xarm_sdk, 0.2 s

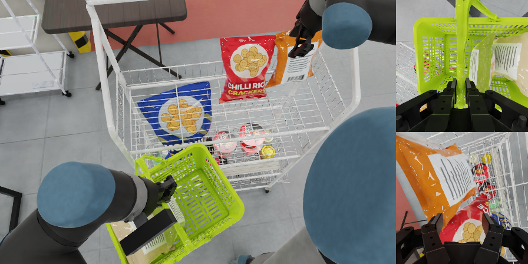R 635 -347 1112, 21 5 -98, -94 29 -19, 58. L 264 64 1075, 10 -26 -96, -40 87 -27, 11. Camera 152 1 1651, 42 -7 -91, -15 -99 1
right.set_servo_cartesian([634.9, -346.7, 1111.5, -169.0, 5.9, -105.7])
right.set_gripper_position(583)
left.set_servo_cartesian([264.5, 63.8, 1075.3, -164.0, -0.8, -155.4])
left.set_gripper_position(109)

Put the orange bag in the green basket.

right.set_servo_cartesian([647.5, -370.4, 1110.3, -167.8, 3.6, -97.6])
right.set_gripper_position(584)
left.set_servo_cartesian([264.5, 63.9, 1075.2, -164.1, -0.8, -155.4])
left.set_gripper_position(1)
